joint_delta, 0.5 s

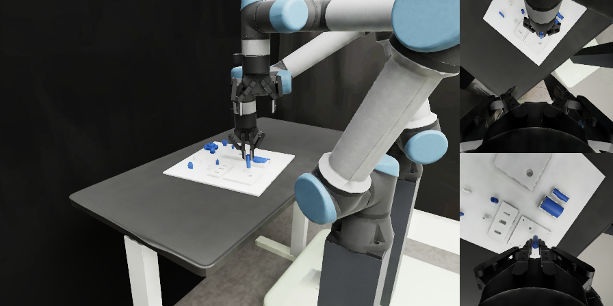R joints -154 -69 103 -120 -90 78, 439 114 85, -8 -3 -100, -78 -62 8, 14. L joints -203 -116 117 -89 -90 19, 326 254 288, -4 1 -100, -67 -74 2, 85. Camera -154 1055 527, 54 -76 -37, -81 -58 0

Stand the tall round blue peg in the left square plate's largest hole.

R512507505490500512486
